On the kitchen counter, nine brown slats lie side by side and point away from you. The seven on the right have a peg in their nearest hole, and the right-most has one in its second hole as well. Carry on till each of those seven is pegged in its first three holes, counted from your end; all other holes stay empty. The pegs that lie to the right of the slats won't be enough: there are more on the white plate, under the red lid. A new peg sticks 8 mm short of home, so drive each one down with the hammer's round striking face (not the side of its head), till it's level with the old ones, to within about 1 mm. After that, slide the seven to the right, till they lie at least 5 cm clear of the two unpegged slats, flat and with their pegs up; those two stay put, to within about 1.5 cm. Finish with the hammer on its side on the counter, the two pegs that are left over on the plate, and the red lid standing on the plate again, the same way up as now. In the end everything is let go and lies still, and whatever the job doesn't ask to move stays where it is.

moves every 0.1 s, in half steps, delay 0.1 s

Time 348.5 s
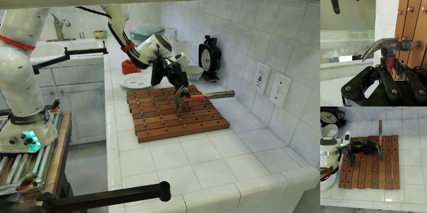C530 R527598433529530409489595528024e423501455

R502500496
hold
hold
hold
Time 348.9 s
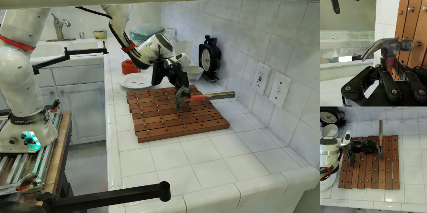C530 R528598432529530409488595528024e423502455

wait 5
R495528507
R492558512
R490584516
R493576513
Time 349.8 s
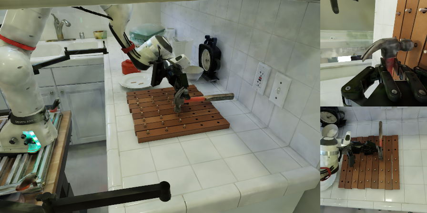C530 R527601433528530409487595527024e424502455

R494572512
R493572513505500493490
R500526503506498495490
R507480492509498495490
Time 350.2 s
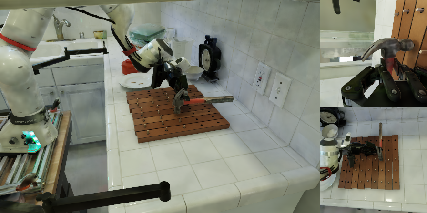C530 R527602433527527408487596524024e425505457

R499462506509498495490
R493446521509498495490
R486456534507498497490
R480474539504498499490
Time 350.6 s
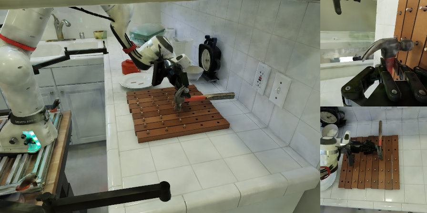C530 R527599434528528408488596526024e424503456

R478490536
R478500530
R482502522
R485502517
